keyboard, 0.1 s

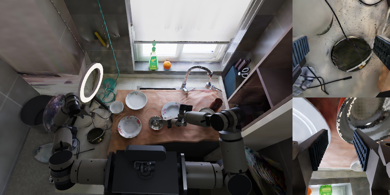R 105 1153 476, -25 86 44, -94 -12 -31, 33. L -447 1128 484, 1 100 0, 100 -1 -6, 76. Camera 1238, -2 87 50, 100 2 0

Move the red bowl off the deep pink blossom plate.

R> f1 x1
